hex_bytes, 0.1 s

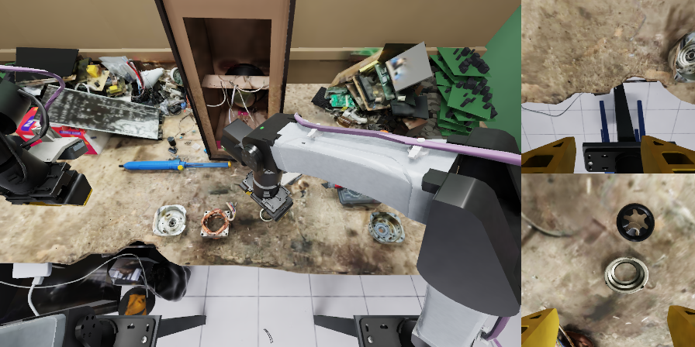R 9 492 223, -2 100 3, 71 3 -71, 65. L -365 376 176, 0 100 -1, 100 0 0, 37. Camera 556, 0 85 53, 100 0 0

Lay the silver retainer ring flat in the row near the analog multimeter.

8008008007FC8047F250E800800800800800800991
